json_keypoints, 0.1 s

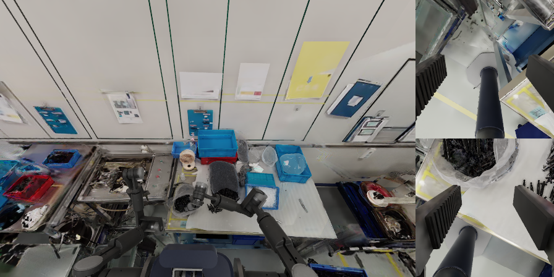R 407 46 235, 35 12 -93, 45 -89 5, 53. L 448 411 161, -6 -2 -100, 64 -77 -3, 74. Camera -49 -49 1315, 70 1 -71, 2 -100 1
{"right": {"points": [365.7, 31.3, 347.1, 390.8, 78.2, 233.5, 423.8, 13.3, 237.4]}, "left": {"points": [455.7, 412.4, 281.2, 478.5, 374.6, 160.2, 418.1, 446.6, 162.8]}}

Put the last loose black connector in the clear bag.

{"right": {"points": [375.1, 12.4, 363.2, 391.8, 61.9, 248.5, 426.2, -7.2, 249.7]}, "left": {"points": [455.8, 412.4, 281.2, 478.5, 374.6, 160.1, 418.0, 446.6, 162.8]}}
